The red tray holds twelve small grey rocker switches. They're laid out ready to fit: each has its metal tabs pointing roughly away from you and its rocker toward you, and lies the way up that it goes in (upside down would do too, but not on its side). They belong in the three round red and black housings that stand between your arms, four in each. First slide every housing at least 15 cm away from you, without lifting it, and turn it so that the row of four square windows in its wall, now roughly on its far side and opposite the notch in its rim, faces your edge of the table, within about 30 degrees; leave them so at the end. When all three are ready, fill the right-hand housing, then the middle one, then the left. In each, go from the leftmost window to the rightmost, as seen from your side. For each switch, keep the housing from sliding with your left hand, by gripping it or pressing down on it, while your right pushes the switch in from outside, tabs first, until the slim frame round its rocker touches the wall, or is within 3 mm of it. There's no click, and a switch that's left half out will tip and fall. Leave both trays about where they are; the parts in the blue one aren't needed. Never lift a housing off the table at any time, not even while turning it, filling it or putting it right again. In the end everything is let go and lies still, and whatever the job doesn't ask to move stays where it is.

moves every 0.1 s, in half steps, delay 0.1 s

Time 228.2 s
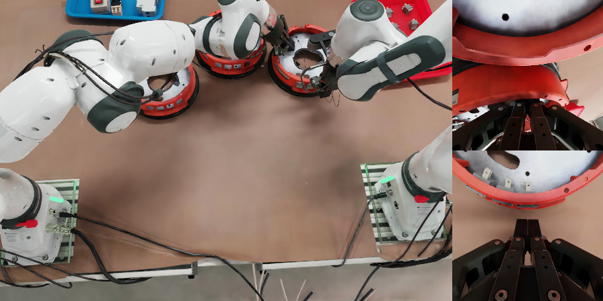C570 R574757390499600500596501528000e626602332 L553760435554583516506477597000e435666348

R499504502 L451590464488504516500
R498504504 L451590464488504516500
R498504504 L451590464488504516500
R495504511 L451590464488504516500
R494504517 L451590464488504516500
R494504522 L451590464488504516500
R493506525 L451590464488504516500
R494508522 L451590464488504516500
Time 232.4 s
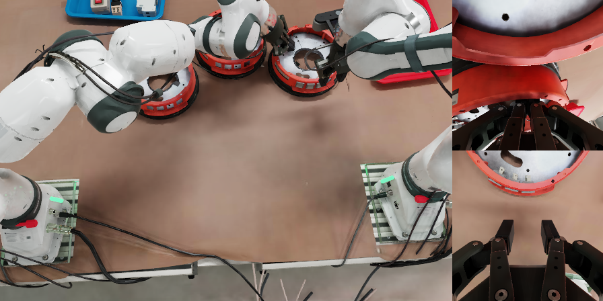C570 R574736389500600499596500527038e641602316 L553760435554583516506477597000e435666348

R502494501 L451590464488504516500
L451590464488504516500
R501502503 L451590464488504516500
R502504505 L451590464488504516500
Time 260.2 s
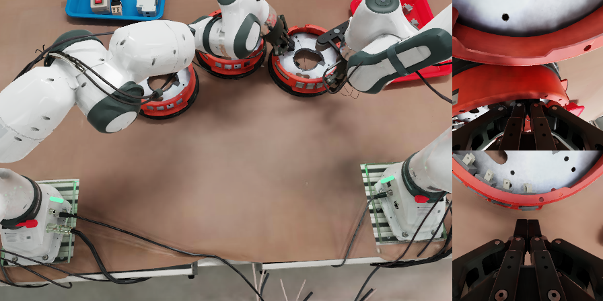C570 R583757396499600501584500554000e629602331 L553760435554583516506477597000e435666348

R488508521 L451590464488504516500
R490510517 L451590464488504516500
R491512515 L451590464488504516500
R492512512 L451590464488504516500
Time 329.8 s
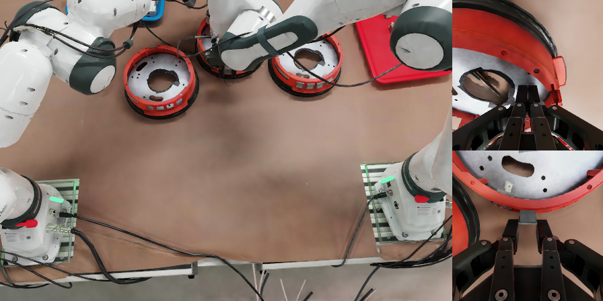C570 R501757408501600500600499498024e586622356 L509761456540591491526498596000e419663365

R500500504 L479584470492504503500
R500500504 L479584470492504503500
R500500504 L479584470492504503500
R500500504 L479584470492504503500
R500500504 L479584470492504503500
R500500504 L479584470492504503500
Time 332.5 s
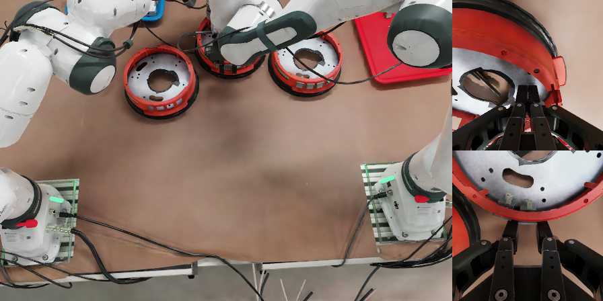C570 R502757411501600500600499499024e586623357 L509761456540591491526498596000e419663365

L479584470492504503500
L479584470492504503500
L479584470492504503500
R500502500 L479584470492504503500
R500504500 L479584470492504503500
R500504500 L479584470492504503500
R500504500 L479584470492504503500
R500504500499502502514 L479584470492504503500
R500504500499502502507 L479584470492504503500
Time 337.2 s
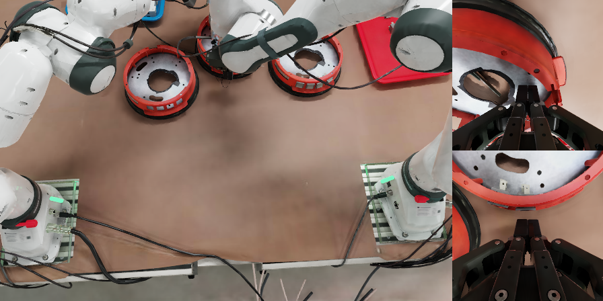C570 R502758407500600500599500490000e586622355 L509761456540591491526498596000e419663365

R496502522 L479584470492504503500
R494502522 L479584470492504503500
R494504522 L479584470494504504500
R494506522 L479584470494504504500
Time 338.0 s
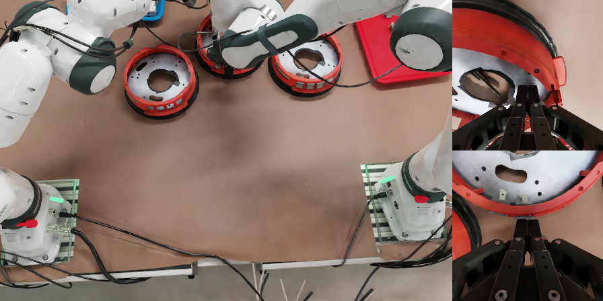C570 R502757409501600501599499489000e586622356 L509761456540591491526498596000e419663365

R491510514 L479584470492504503500
R492510512 L479584470492504503500
R492510507 L479584470494504504500
R494508504 L479584470494504504500
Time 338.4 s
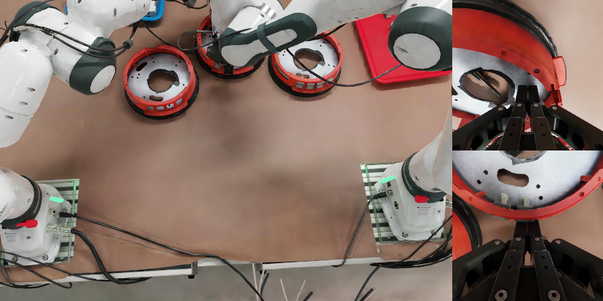C570 R502757410501600500600499491000e586623356 L509761456540591491526498596000e419663365

R495504502 L479584470492504503500
L479584470492504503500
L479584470492504503500
R503498504 L479584470492504503500
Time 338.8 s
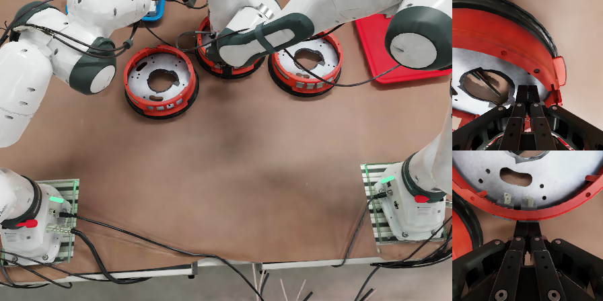C570 R501758410501600500600499491000e585623357 L509761456540591491526498596000e419663365

R503498504 L479584470492504503500
R503498504 L479584470492504503500
R503498504 L479584470494504504500
R503498504 L479584470492504503500
R503498504 L479584470492504503500
R503498504 L479584470492504503500
R503498504 L479584470494504504500
R503498504 L479584470494504504500
R503498504 L479584470494504504500
L479584470494504504500
L479584470494504504500
R502496492 L479584470492504503500
R500494480 L479584470492504503500
R500478471 L479584470494504504500
R498460462 L479584470494504504500
R505436456500500500514 L479584470494504504500
R517418450500502500509 L479584470492504503500
R533408449498502499524 L479584470494504504500
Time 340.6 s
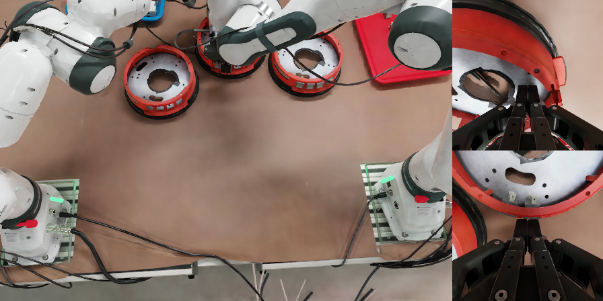C570 R500753410499600501600501492013e588621355 L509761456540591491526498596000e419663365

R546404449498502499512 L479584470494504504500
R552410449496502498528 L479584470494504504500
R553416452496502498516 L479584470494504504500
R541442455496502498513 L479584470494504504500
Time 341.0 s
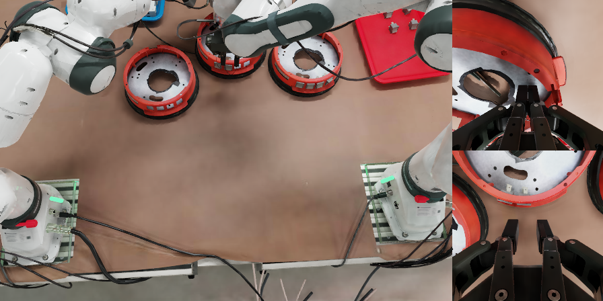C570 R505738408500600502600501492037e594615350 L509761456540591491526498596000e419663365

R528468458 L479584470494504504500
R519488460 L479584470494504504500
R513500464494502499500 L479584470494504504500
R510500465494502499500 L479584470492504503500
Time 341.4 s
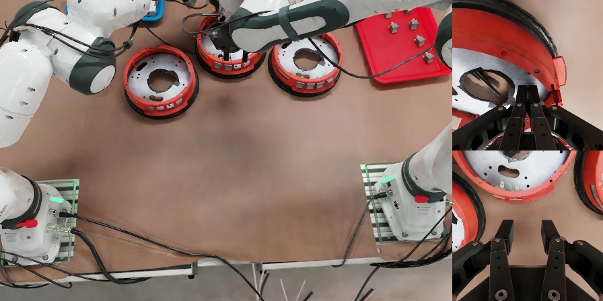C570 R507736407500600502600500492038e598612348 L509761456540591491526498596000e419663365

R506498468494502499500 L479584470494504504500
R504496469 L479584470494504504500
R500492471 L479584470492504503500
R499492479 L479584470494504504500
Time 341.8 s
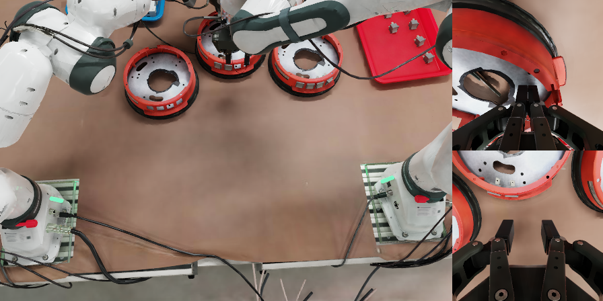C570 R508736404501600500600499492038e598612347 L509761456540591491526498596000e419663365

R499494488 L479584470494504504500
R500498496 L479584470494504504500
L479584470494504504500
R499504502 L479584470492504503500
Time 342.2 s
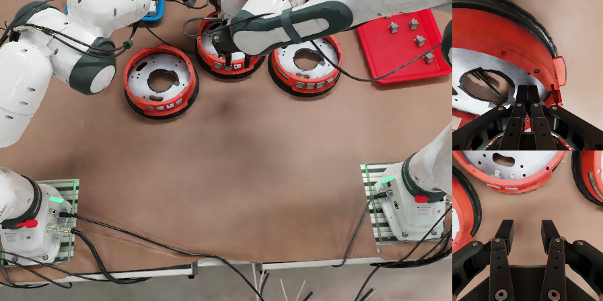C570 R508735403500600500600500491038e599611346 L509761456540591491526498596000e419663365

R498504504 L479584470494504504500
R498502504 L479584470494504504500
R497502505 L479584470492504503500
R498502504 L479584470494504504500
R496502503 L479584470494504504500
R496502503 L479584470492504503500
R496502503 L479584470492504503500
R496502503 L479584470494504504500
R496502503 L479584470494504504500
R495502502 L479584470494504504500
R495502502 L479584470494504504500
R495502502 L479584470494504504500
R496502503 L479584470494504504500
R496502503 L479584470494504504500
R501504507e498502504 L479584470492504503500
R512506521500498500500e499502506 L479584470494504504500
R529510542500496500500e501504512 L479584470494504504500
R553516567498492499500e505504518 L479584470494504504500
R576522589498490499500e510504525 L479584470492504503500
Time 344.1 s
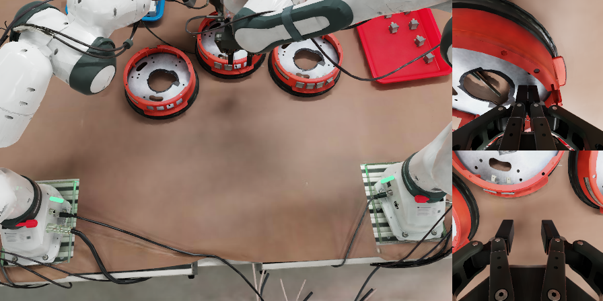C570 R512736407501600500600499492038e599611348 L509761456540591491526498596000e419663365

R601528605496486498500e514506531 L479584470494504504500
R624532618496486498500e521506536 L479584470494504504500
R644534621495484497500e524506538 L479584470494504504500
R664536621494482499500e530506540 L479584470494504504500
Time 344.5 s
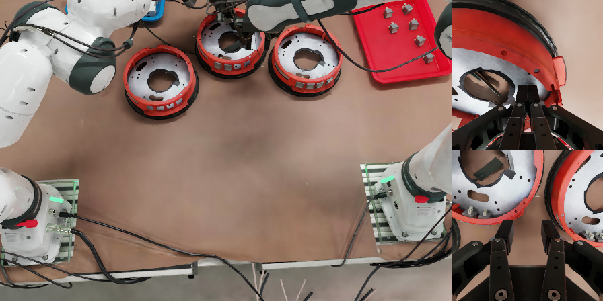C570 R532740428503600498600497499038e602612353 L509761456540591491526498596000e419663365

R682538616494482499500e532504539 L479584470494504504500
R697538608494480499500e538504538 L479584470494504504500
R709538596493480501500e540504537 L479584470494504504500
R715538583493480501500e544504534 L479584470494504504500
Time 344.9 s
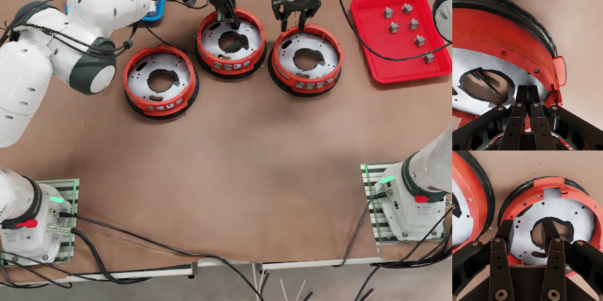C570 R559745444505600495600495507038e606613358 L509761456540591491526498596000e419663365

R719536570494480504500e545504532 L479584470494504504500
R720534555494480504500e546504528 L479584470494504504500
R716532539494480504500e547502527 L479584470492504503500
R707530524496480505500e547502522 L479584470494504504500
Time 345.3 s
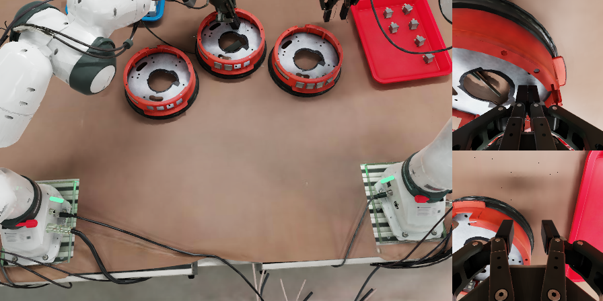C570 R594749455506599491598496517038e612614364 L509761456540591491526498596000e419663365

R696528510496482505500e544502519 L479584470494504504500
R682526499496484505500e542502515 L479584470494504504500
R662522490496484505500e539502512 L479584470494504504500
R639520486498486504500e533500509 L479584470494504504500
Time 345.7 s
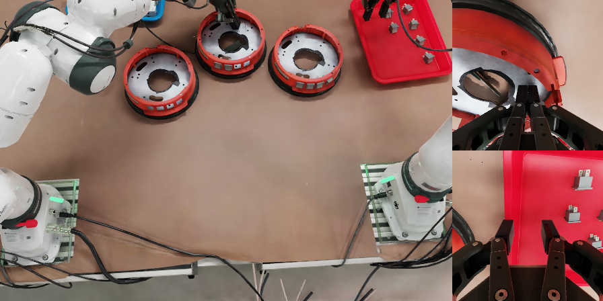C570 R625752457505599488597498525038e618615367 L509761456540591491526498596000e419663365

R611518484498488504500e528500506 L479584470494504504500
R583516484500490504500e522500504 L479584470494504504500
R551514486501492503500e515498501 L479584470492504503500
R525512490e509498500 L479584470494504504500
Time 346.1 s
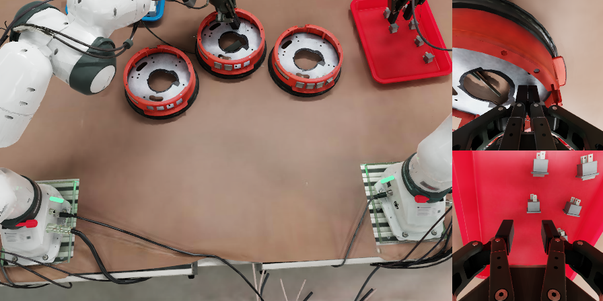C570 R641753456505599487596499529038e622615368 L509761456540591491526498596000e419663365

R509510491 L479584470494504504500
R502510492 L479584470492504503500
R502508492 L479584470494504504500
R502508492 L479584470494504504500
R502508492 L479584470494504504500
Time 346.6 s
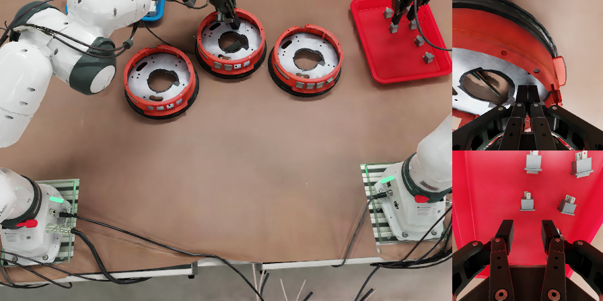C570 R642753455505599487595499530038e622615368 L509761456540591491526498596000e419663365

R502508492 L479584470494504504500
R501504494 L479584470494504504500
L479584470492504503500
L479584470494504504500
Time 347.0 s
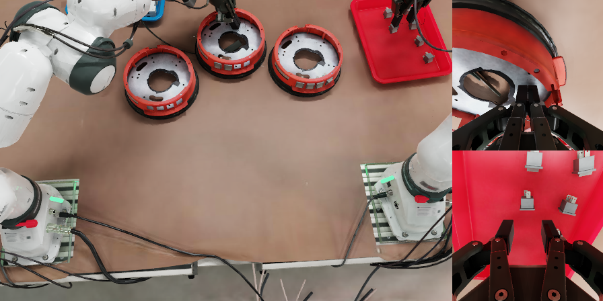C570 R642755454505599487595499531038e622615368 L509761456540591491526498596000e419663365

R497496501 L479584470492504503500
R497496501 L479584470492504503500
R497494501 L479584470494504504500
R497494501 L479584470494504504500
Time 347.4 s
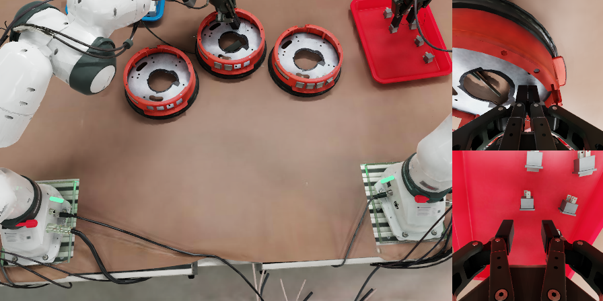C570 R642755454505599487595499531038e623615368 L509761456540591491526498596000e419663365

R497494501 L479584470494504504500
R497494501 L479584470494504504500
R498496499 L479584470494504504500
L479584470494504504500
L479584470494504504500
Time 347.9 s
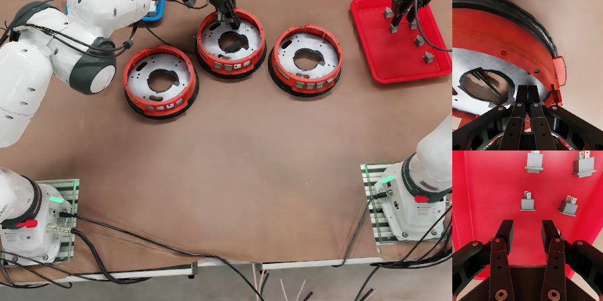C570 R642754455505599488595499531038e623615368 L509761456540591491526498596000e419663365

L479584470494504504500
L479584470494504504500
R500514496 L479584470494504504500
R500528496 L479584470494504504500
R502542496 L479584470494504504500
R504548502 L479584470494504504500
R506548505 L479584470494504504500
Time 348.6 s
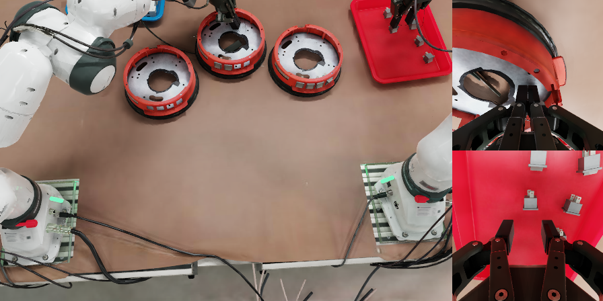C570 R641756453503599487595501530038e623615368 L509761456540591491526498596000e419663365

R507548508 L479584470494504504500
R508544511 L479584470494504504500
R508540511 L479584470494504504500
R508538511 L479584470494504504500
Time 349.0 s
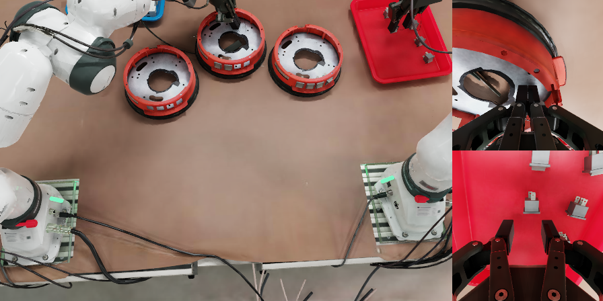C570 R641761453503599487595501530038e622617371 L509761456540591491526498596000e419663365

R508534511 L479584470494504504500
R508534511 L479584470494504504500
R507534510 L479584470494504504500
R507530510 L479584470494504504500
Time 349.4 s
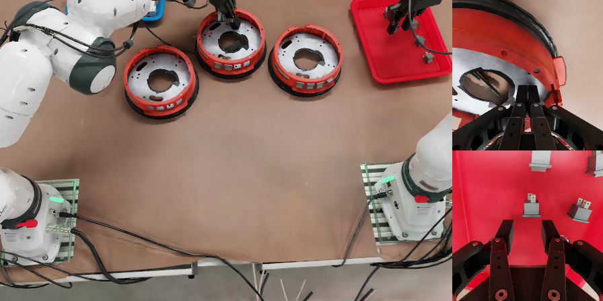C570 R641763453503599487595501530038e622618372 L509761456540591491526498596000e419663365

R507526510 L479584470494504504500
R508522511 L479584470494504504500
R508518511 L479584470492504503500
R507516510 L479584470494504504500
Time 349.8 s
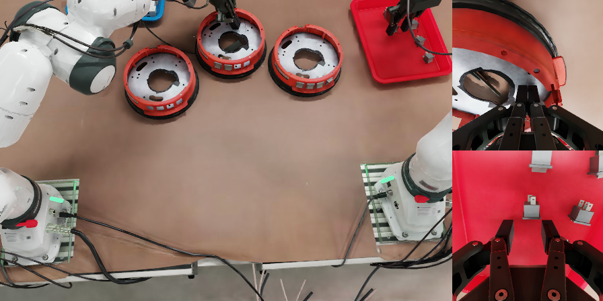C570 R641765453503599488595500531038e622619373 L509761456540591491526498596000e419663365

R505512509 L479584470494504504500
R502506510 L479584470494504504500
R500500509 L479584470494504504500
R499498506 L479584470494504504500
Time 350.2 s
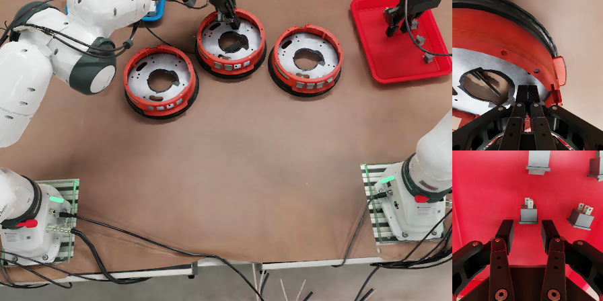C570 R642767454504599488595500531038e621620374 L509761456540591491526498596000e419663365

L479584470494504504500
R499496497 L479584470494504504500
R500498496 L479584470494504504500
R500498496 L479584470494504504500
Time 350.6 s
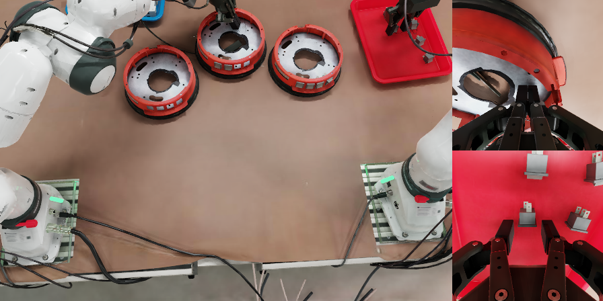C570 R642766455505599488595499531038e621620375 L509761456540591491526498596000e419663365

R500498496 L479584470494504504500
R500498496 L479584470494504504500
R500498496 L479584470494504504500
R500498496 L479584470494504504500
R500498496 L479584470494504504500
R500498496 L479584470494504504500
R500498496 L479584470494504504500
L479584470494504504500
L479584470494504504500
L479584470494504504500
L479584470494504504500
L479584470494504504500
R500498500499500502462 L479584470494504504500
R500500500499500502462 L479584470494504504500
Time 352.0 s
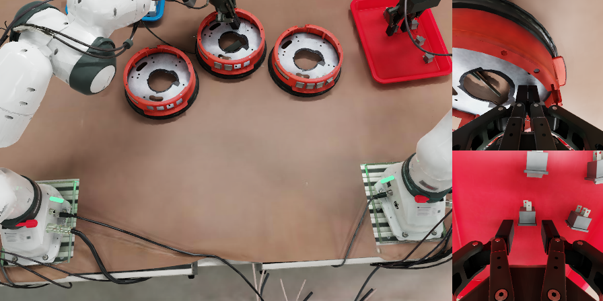C570 R642766454504599487595500531037e621620375 L509761456540591491526498596000e419663365

R500500500500500500463 L479584470494504504500
R501500503500502500476 L479584470494504504500
R501500503500502500476 L479584470494504504500
R501500503500502500476 L479584470494504504500
L479584470492504503500
L479584470494504504500
L479584470494504504500
L479584470492504503500
L479584470494504504500
L479584470494504504500
R502484501 L479584470494504504500
R500470500 L479584470494504504500
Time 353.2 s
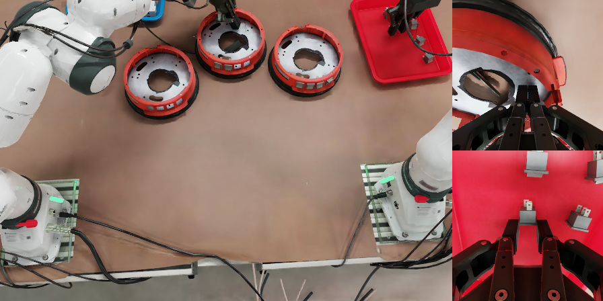C570 R642766454504599487595500531024e621620374 L509761456540591491526498596000e419663365

R500448500 L479584470494504504500
R499430497 L479584470494504504500
R498410495 L479584470494504504500
R495398491 L479584470494504504500
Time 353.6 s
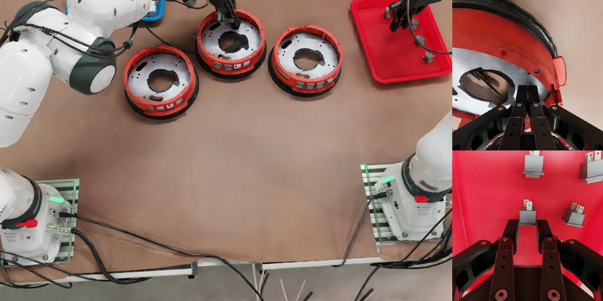C570 R642759456502599487596502529024e622618371 L509761456540591491526498596000e419663365

R482404478 L479584470494504504500
R464412468503498495490 L479584470494504504500
R445442452503496495490 L479584470494504504500
R431468439503496493490 L479584470494504504500
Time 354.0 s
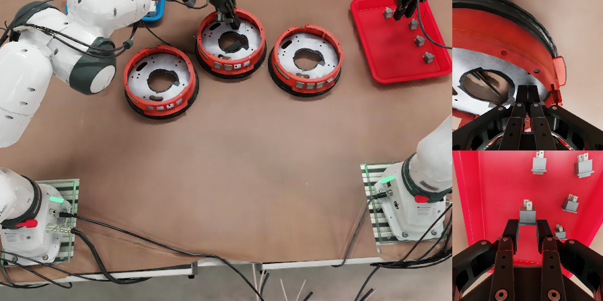C570 R637746455501599488596503529024e624612364 L509761456540591491526498596000e419663365

R427486430503496495490 L479584470494504504500
R423496429503498493490 L479584470494504504500
R423498433505498494490 L479584470494504504500
R424496440507498494490 L479584470494504504500
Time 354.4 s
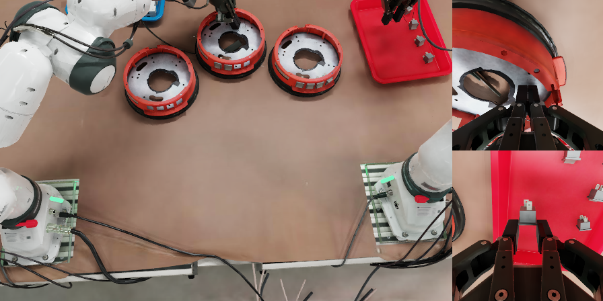C570 R623745445501599486596503528024e623608356 L509761456540591491526498596000e419663365

R425496443509498495490 L479584470494504504500
R425494443511498496490 L479584470494504504500
R427494444511496496490 L479584470494504504500
R425494443511496496490 L479584470494504504500
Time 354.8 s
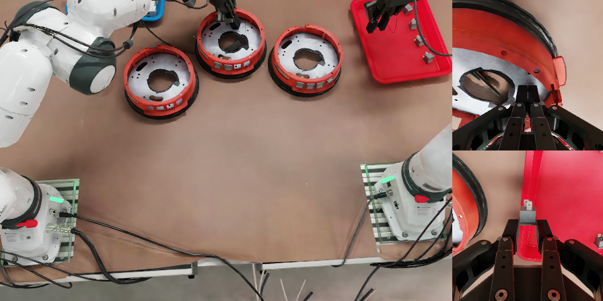C570 R612745439501599487596503528024e623607351 L509761456540591491526498596000e419663365

R425492443511496496490 L479584470494504504500
R426494445511498496490 L479584470494504504500
R426494445511498496490 L479584470494504504500
R426494445511498496490 L479584470494504504500
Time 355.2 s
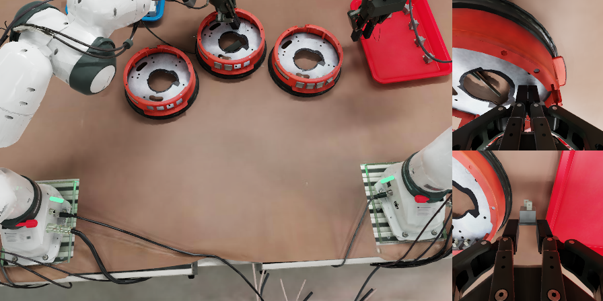C570 R599745431501599488596503527024e623605346 L509761456540591491526498596000e419663365

R428494446511496496490 L479584470494504504500
R425494447512496497490 L479584470494504504500
R425494447512498497490 L479584470494504504500
R427496448512498497490 L479584470494504504500
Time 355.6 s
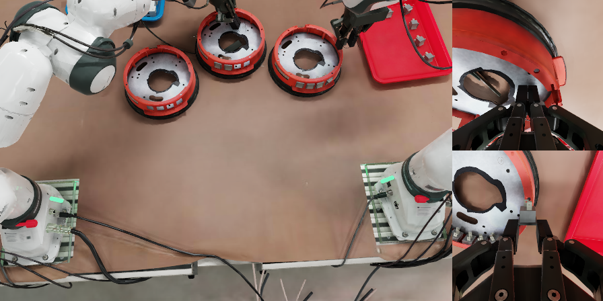C570 R586744423501599489596502527024e623604343 L509761456540591491526498596000e419663365

R427496448512498499490 L479584470492504503500
R429496449512496499490 L479584470494504504500
R428494451512496499490 L479584470494504504500
R426494450512498499490 L479584470494504504500
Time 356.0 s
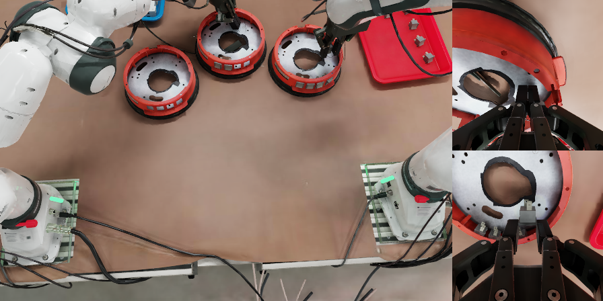C570 R574744416501600490596501527024e621603340 L509761456540591491526498596000e419663365

R424494451512498499490 L479584470494504504500
R423494453511498501490 L479584470494504504500
R420496458511498501490 L479584470494504504500
R417496461511500501490 L479584470494504504500
